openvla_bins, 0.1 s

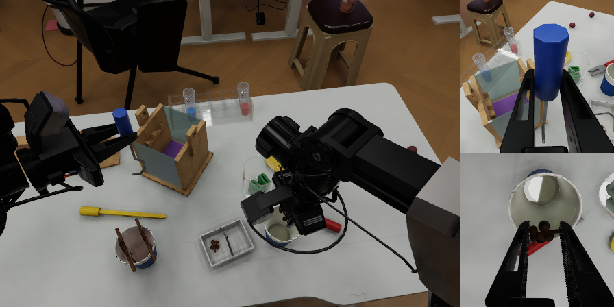R 109 120 592, -12 56 82, -36 -79 49, 26. L -166 -34 491, 77 -40 49, 62 66 -43, 20. Camera 688, 0 -55 -84

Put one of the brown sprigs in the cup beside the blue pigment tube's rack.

128 129 131 127 130 128 63 128 128 128 128 128 128 0
